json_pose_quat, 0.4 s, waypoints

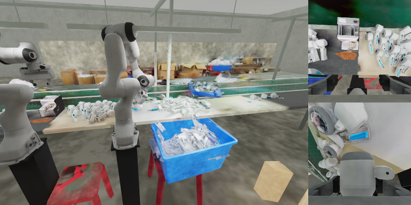R 342 -375 121, 3 68 -74, -90 -30 -31, 54. L 336 298 314, 1 -2 -100, 3 -100 2, 78. Camera -804 -339 559, 91 -19 -37, -20 -98 0
{"right": {"position": [0.342, -0.375, 0.121], "rotation": [0.315, -0.784, 0.503, 0.181], "gripper": 0.054}, "left": {"position": [0.336, 0.298, 0.314], "rotation": [0.012, 1.000, 0.014, 0.007], "gripper": 0.078}}

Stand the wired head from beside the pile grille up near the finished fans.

{"right": {"position": [0.303, -0.297, 0.105], "rotation": [0.364, -0.683, 0.500, 0.388], "gripper": 0.048}}
